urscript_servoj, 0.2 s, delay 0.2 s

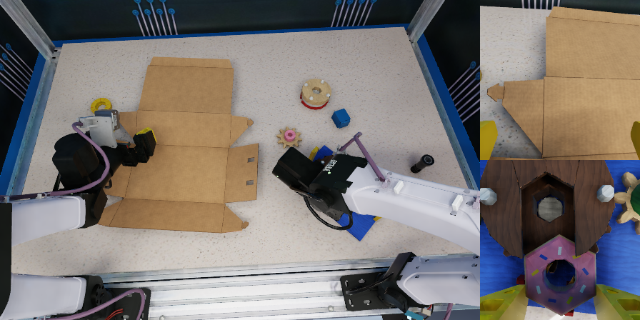R joints 43 84 44 -48 25 83, 209 -194 38, 32 -28 -91, -63 -78 2, 45. L joints 2 89 21 46 12 -4, 378 262 82, 90 -23 -37, -19 -97 14, 93. Camera -1 6 696, 42 -1 -91, -5 -100 -1
servoj([0.7510, 1.4710, 0.7748, -0.8429, 0.4335, 1.4519]) # right
rq_move(131) # right
servoj([0.0362, 1.5502, 0.3618, 0.7974, 0.2070, -0.0684]) # left
rq_move(0) # left

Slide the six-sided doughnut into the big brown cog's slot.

servoj([0.7224, 1.4642, 0.7744, -0.8028, 0.4241, 1.4185]) # right
rq_move(145) # right
